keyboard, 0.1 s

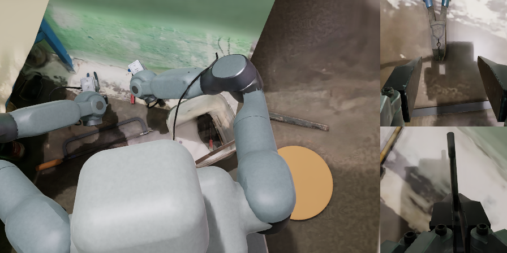R -152 1365 479, -2 95 31, 86 -14 49, 5. L -359 1310 402, -19 92 34, 97 13 19, 46. Camera 1451, 0 97 22, 100 0 0

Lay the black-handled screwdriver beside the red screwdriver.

R> f8 w1 x5
